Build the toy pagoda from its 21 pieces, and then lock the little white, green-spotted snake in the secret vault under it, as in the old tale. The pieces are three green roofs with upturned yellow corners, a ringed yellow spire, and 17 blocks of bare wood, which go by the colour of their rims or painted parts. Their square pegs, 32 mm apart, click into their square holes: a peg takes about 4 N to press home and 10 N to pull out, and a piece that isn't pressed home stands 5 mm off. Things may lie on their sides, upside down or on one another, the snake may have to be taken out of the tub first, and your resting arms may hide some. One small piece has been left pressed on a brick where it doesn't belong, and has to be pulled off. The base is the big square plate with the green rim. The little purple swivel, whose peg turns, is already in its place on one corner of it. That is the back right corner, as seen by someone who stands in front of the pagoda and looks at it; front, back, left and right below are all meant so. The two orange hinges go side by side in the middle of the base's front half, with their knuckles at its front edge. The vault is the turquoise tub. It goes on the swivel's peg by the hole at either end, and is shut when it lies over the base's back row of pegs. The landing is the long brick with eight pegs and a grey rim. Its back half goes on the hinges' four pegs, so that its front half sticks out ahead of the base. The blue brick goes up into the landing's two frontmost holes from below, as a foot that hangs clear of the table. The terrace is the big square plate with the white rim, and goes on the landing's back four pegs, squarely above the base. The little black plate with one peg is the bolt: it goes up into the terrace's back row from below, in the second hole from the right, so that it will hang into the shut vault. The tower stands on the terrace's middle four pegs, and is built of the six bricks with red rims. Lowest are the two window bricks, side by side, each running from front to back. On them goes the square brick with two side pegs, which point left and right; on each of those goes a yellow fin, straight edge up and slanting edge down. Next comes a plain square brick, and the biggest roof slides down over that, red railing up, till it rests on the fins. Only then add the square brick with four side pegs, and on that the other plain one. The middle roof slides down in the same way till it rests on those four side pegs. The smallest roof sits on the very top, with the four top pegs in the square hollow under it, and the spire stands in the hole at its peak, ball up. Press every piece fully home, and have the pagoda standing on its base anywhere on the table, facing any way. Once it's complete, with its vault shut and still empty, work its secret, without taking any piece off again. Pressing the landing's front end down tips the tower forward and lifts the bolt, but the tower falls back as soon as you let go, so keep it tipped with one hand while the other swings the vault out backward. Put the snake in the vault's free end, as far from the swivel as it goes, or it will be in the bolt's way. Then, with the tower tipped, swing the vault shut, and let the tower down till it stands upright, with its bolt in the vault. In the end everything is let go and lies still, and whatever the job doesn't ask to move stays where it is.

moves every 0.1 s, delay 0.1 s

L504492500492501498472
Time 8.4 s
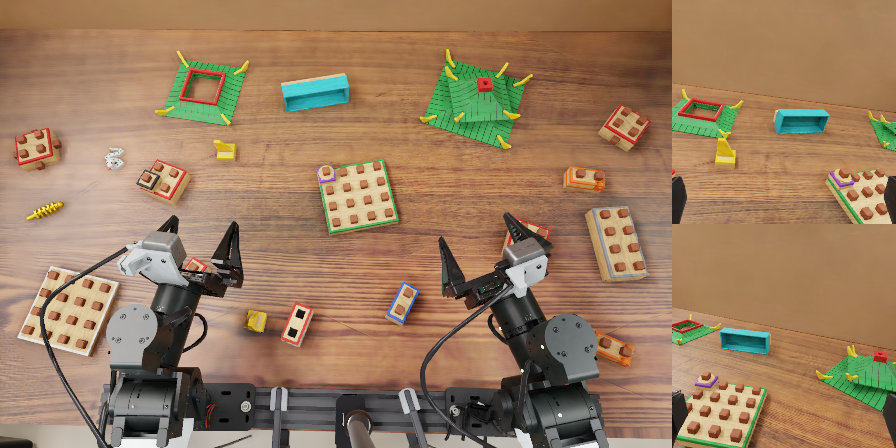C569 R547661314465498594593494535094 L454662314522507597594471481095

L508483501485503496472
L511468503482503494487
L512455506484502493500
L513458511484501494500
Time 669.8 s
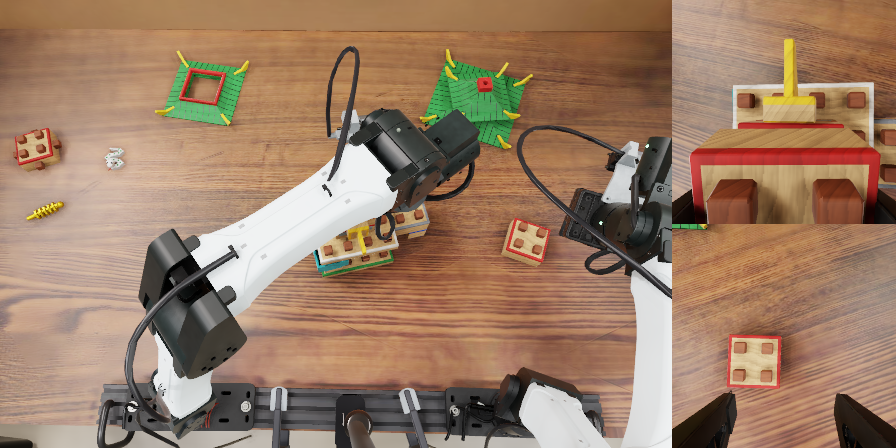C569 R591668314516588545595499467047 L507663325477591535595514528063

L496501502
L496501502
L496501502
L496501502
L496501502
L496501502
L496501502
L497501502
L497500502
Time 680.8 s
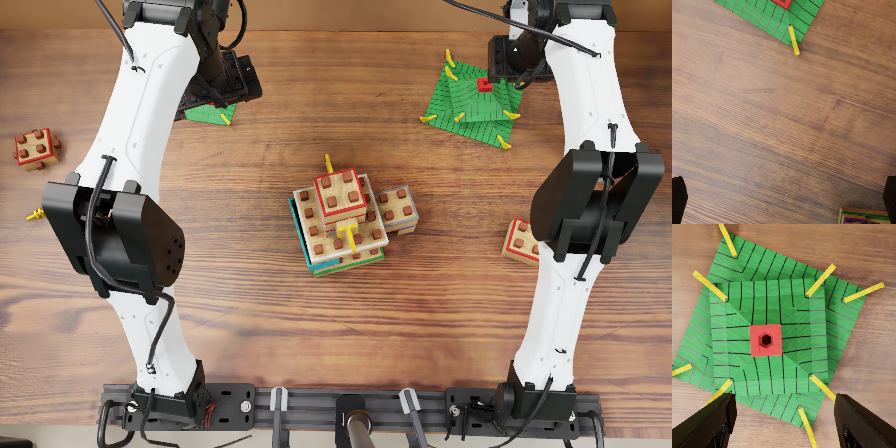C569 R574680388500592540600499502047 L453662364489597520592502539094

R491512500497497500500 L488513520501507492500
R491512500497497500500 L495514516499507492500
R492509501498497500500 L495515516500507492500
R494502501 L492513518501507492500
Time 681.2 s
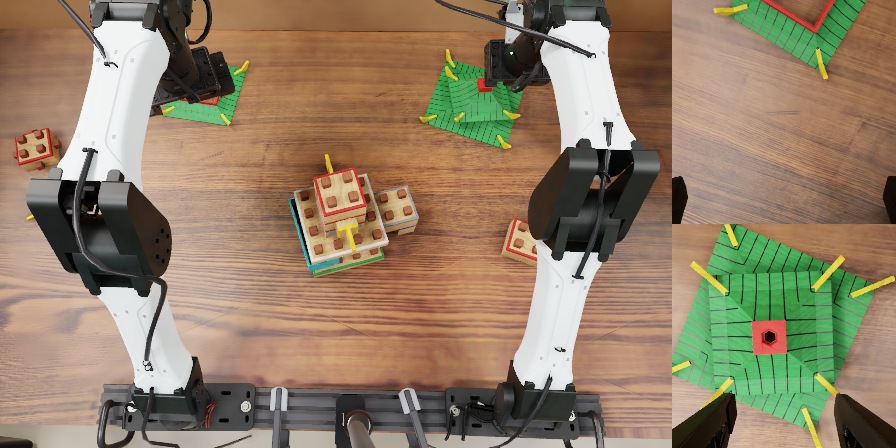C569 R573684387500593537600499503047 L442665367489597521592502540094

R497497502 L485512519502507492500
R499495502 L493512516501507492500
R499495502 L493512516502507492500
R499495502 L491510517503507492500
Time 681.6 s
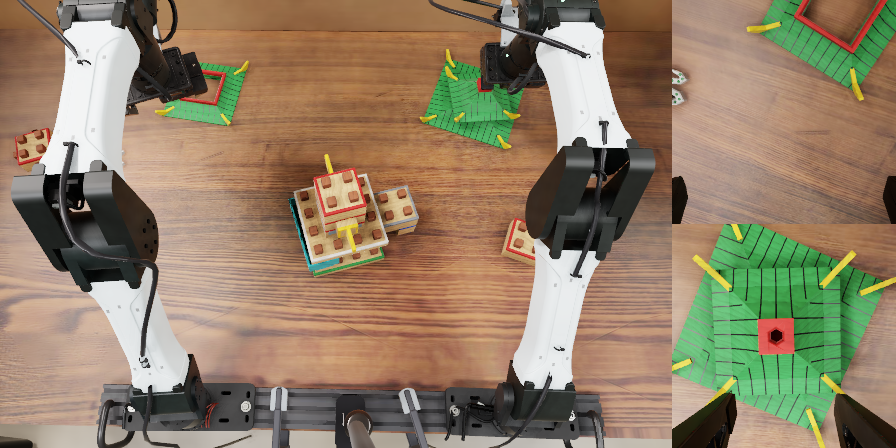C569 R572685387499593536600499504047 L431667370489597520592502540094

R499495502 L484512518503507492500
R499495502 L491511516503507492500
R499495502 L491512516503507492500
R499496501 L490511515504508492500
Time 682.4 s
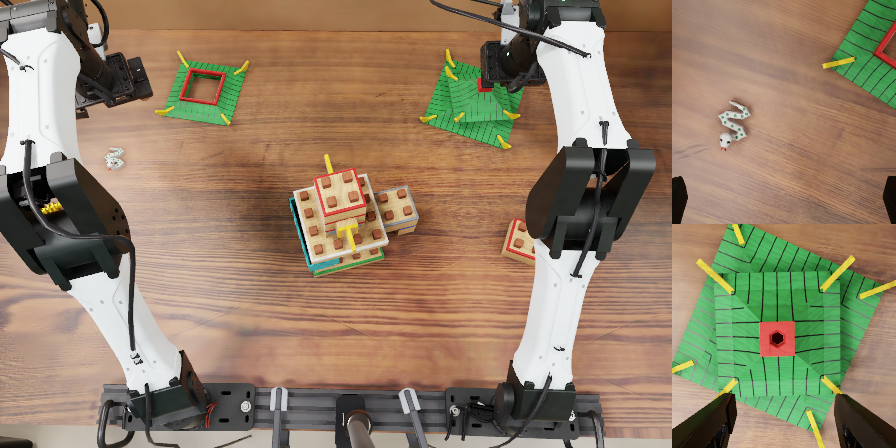C569 R572684388499593537600499504047 L409672371488597523591501542094

L484515512504508493500
L490513513504507493500
L489512512505507493500
L488512512505508493500
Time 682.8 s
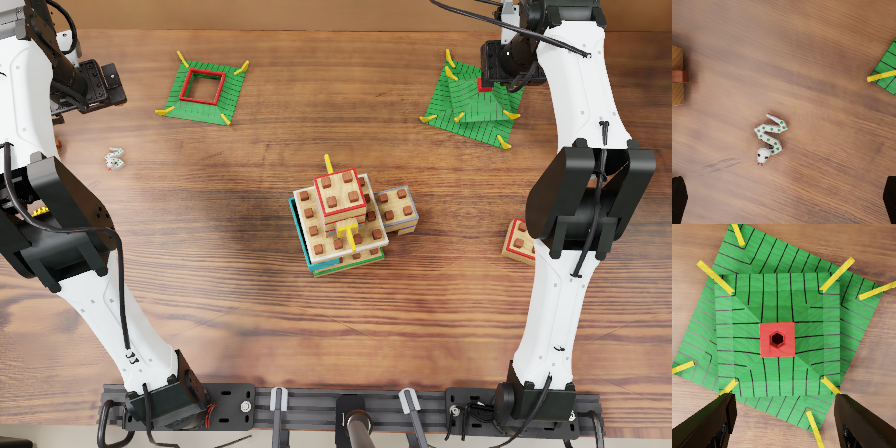C569 R572684388499593537600499505047 L398674370487596523591502542094

L482514511505508493500
L489513512505507493500
L488511512506507494500
L487509511507508494500
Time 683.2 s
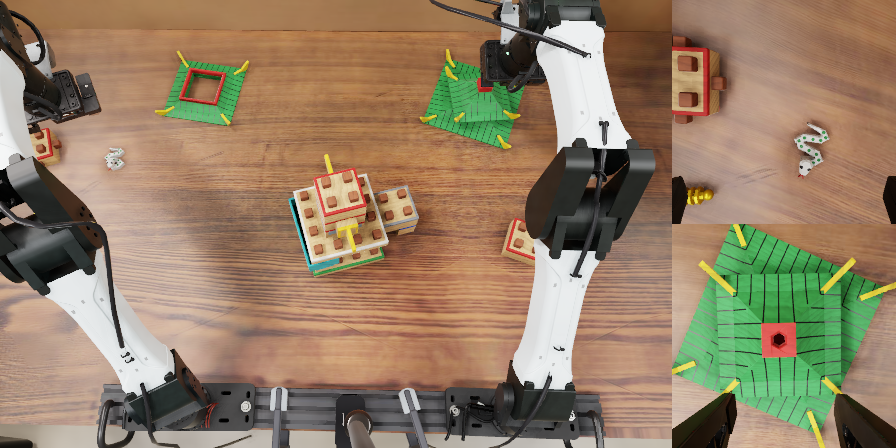C569 R572684388499593537600499505047 L386677368487596523590502543094

L482512509506508494500
L489512511505508494500
L488512511506508495500
L486511510507508495500
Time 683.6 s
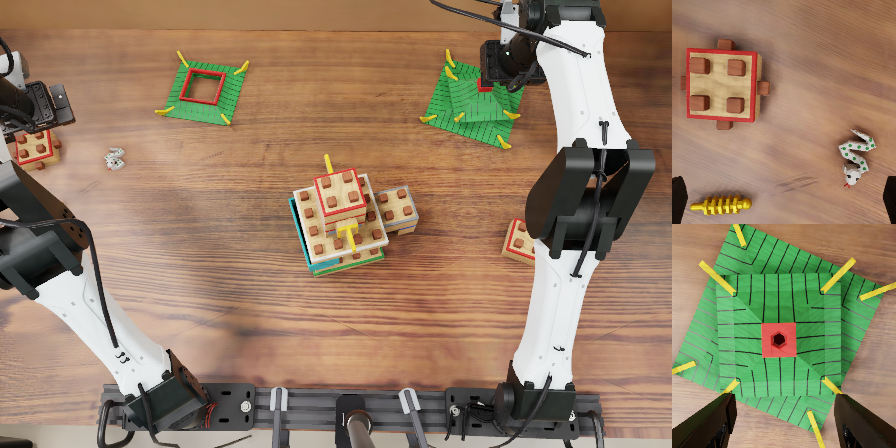C569 R572684388499593537600499505047 L376679364486596524590503543094

L482511508508508495500
L488512509507507495500
L490516511506508495500
L494519513506508495500
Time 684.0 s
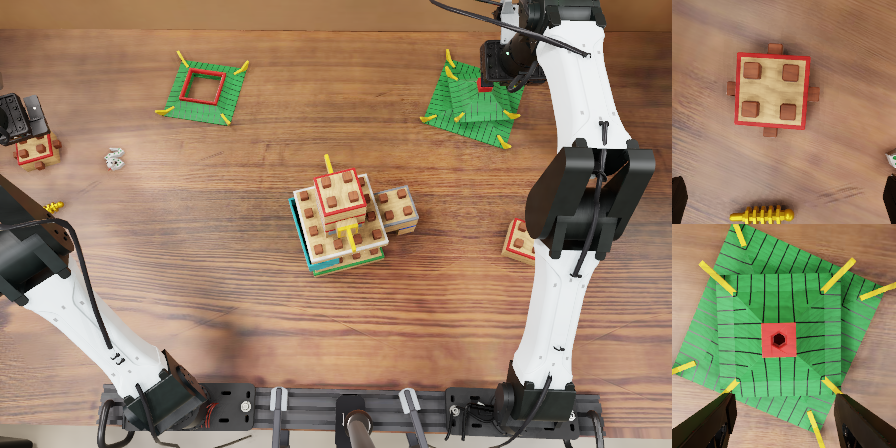C569 R572684388499593537600499505047 L365680361483595526590504544094

L496522515506509494500
L497521514506508494500
L503518515506507493500
L510518519506507493500
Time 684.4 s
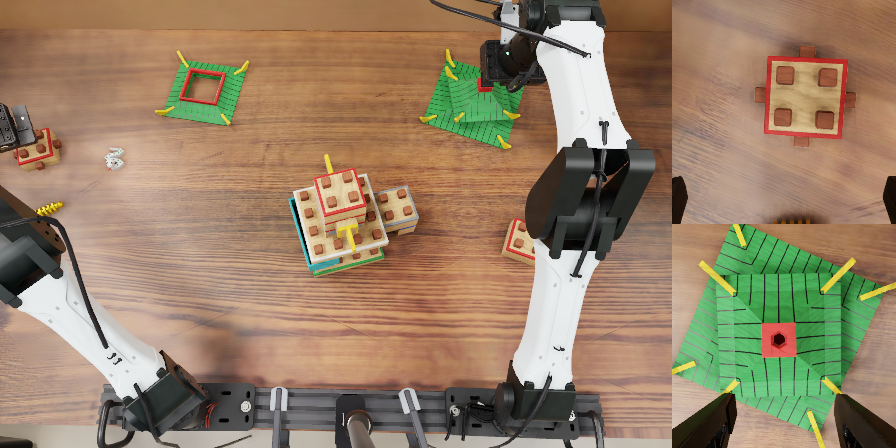C569 R572684388499593537600499505047 L358684359482595527590505543094

L515520522505508493500
L517524522505508492500
L519527521504508491500
L520528520503507491500
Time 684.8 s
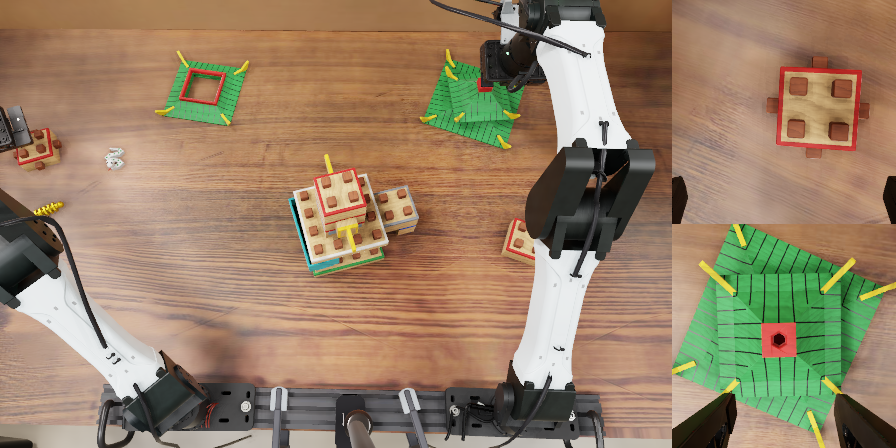C569 R572684388499593537600499505047 L356685360481594529590505543094

L520527520503507491500
L520527520504507491500
L520525520504507491500
L521522519503507491500
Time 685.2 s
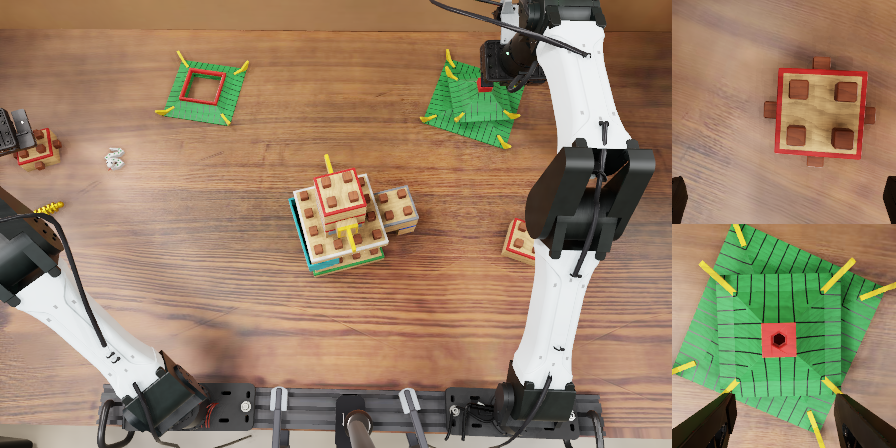C569 R572684388499593537600499505047 L356688361481594529590505542094

L521520519503507491500
L521517519504507492500
L520515519504507492500
L520515519504507492500
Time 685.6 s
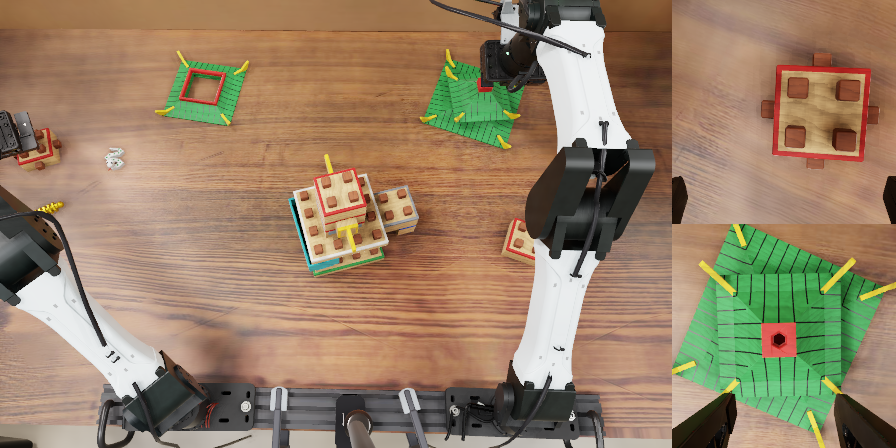C569 R572684388499593537600499505047 L356690361482594528590505542094

L520514519504507492500
L520514519504507492500
L520514519504507492500
L520514519504507492500
L520514519504507492500
L517512516504506493500
L514504515504505495500
L510498512504503497500
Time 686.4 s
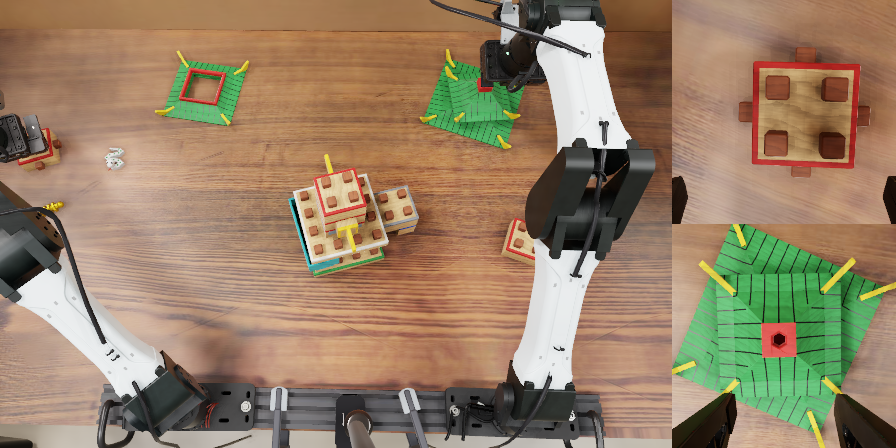C569 R572684388499593537600499505047 L358694362487595528592501540094

L507497509504502498500
L505497508504502498500
L505497507503502498500
L506497507503502498500
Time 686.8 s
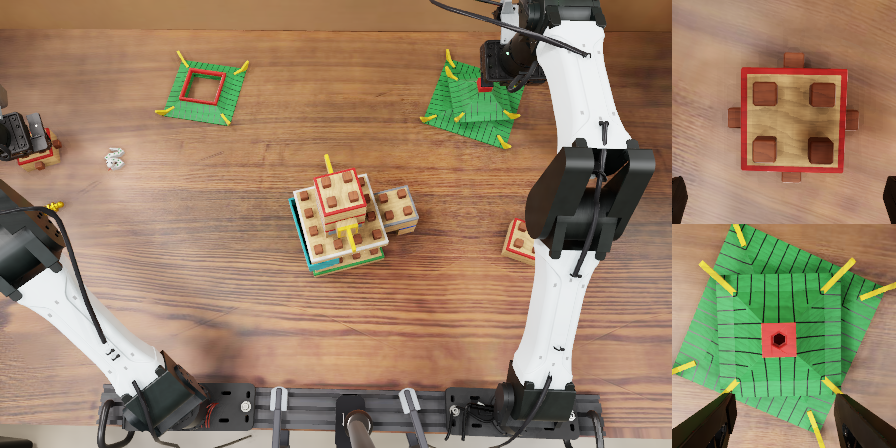C569 R572684388499593537600499505047 L359694363488595530592500539094

L505497507503502498500
L505497506503502498500
L505497506503502498500
L505497506503502498500
L505497506503502498500
L505497506503502498500
L504497505
L503498504
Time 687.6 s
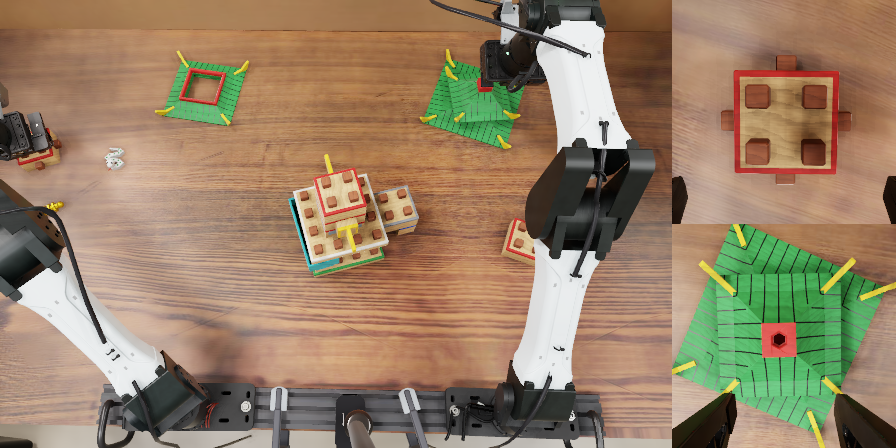C569 R572684388499593537600499505047 L360694364490595531592498538094

L502498503
L501498502
L500498502
L500498502
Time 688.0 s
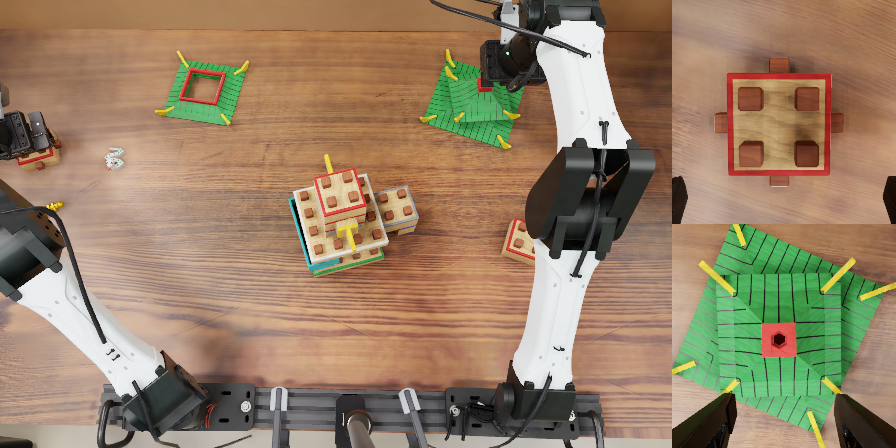C569 R572684388499593537600499505047 L361694364491594532593496538094

R499509504500499501500 L500498502
R498517508 L500498502
R497525512501498501500 L500498502
R498531511 L500498502
R497531507 L499498501
R498527501496498500500 L498498501
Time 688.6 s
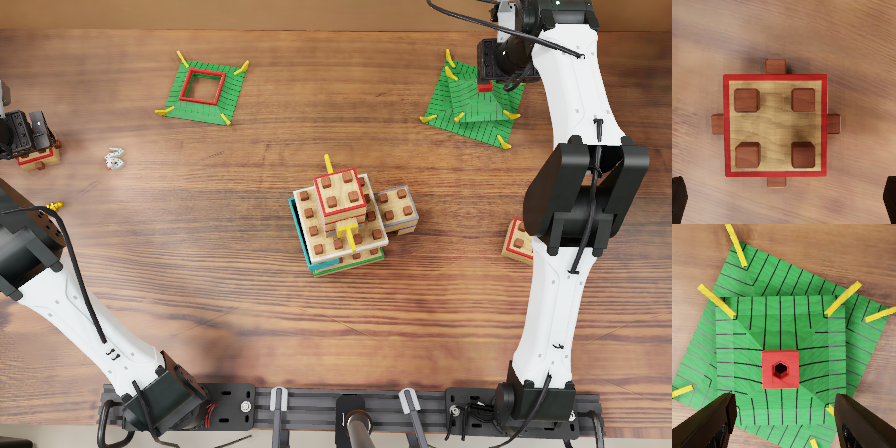C569 R571687393498591541600500505047 L361693364491594532593496537094

R498525500497498500500 L498498500
R499522501 L498498500
R499522500497499500500 L498498500
R499524498496499500500 L498498500
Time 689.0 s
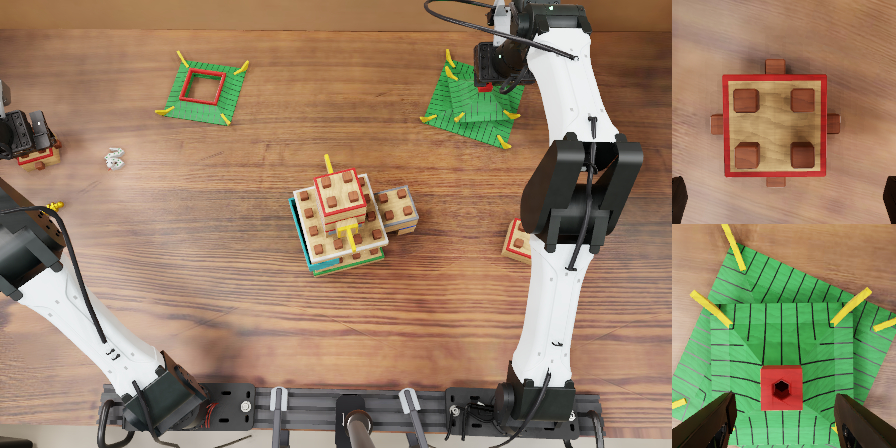C569 R571690395498591542600500505047 L361693364491594532593496537094

R499523498496499500500 L498498500
R499521499497499500500 L498498500
R499520500 L498498500
R499522500497499500500 L498499500
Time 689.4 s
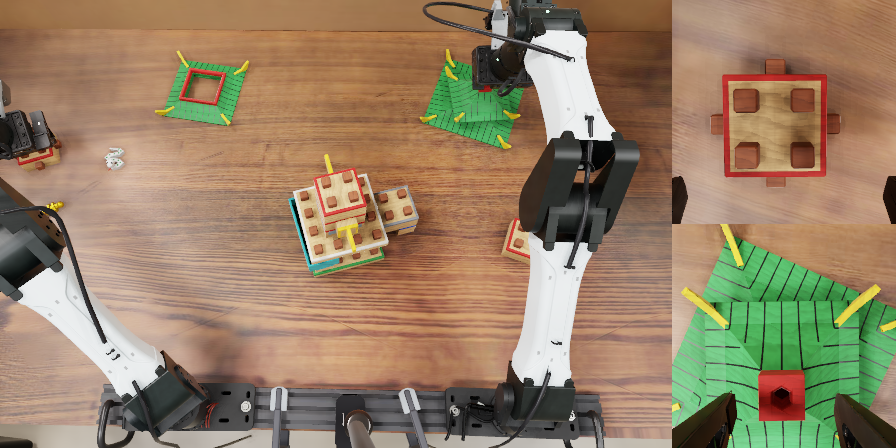C569 R571693395497591541600500506047 L361693364491594532593496537094

R499520499497499499500 L498499500
R499516499 L499499500
R499512499
R500512499
